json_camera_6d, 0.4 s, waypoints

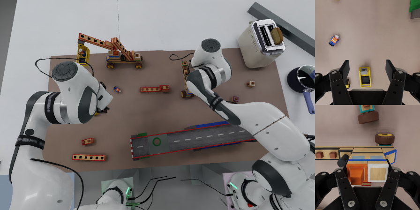R 195 -140 868, -1 23 97, 11 97 -23, 64. L -255 -14 728, -1 23 97, 12 97 -23, 68. Camera 934, 1 -23 -97
{"right": {"position": [0.195, -0.140, 0.868], "rotation": [0.994, -0.105, 0.031, 0.109, 0.967, -0.229], "gripper": 0.064}, "left": {"position": [-0.255, -0.014, 0.728], "rotation": [0.993, -0.114, 0.034, 0.119, 0.967, -0.227], "gripper": 0.068}}

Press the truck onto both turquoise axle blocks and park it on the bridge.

{"right": {"position": [0.195, -0.140, 0.870], "rotation": [0.994, -0.105, 0.034, 0.110, 0.968, -0.225], "gripper": 0.024}, "left": {"position": [-0.255, -0.014, 0.728], "rotation": [0.993, -0.115, 0.034, 0.120, 0.966, -0.227], "gripper": 0.068}}
